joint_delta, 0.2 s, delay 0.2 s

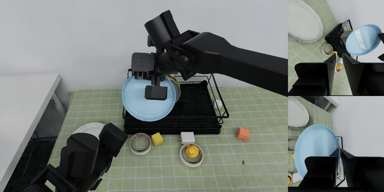R joints 38 116 106 -33 7 -56, 458 32 304, 65 35 -68, 75 -13 65, 3. L joints -36 54 23 -5 -11 -76, 261 150 199, 75 -30 -59, 37 -54 75, 16. Camera 27 56 663, 67 -1 -74, -6 -100 -4

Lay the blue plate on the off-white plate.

R510505553355439690497 L450503489558467451501
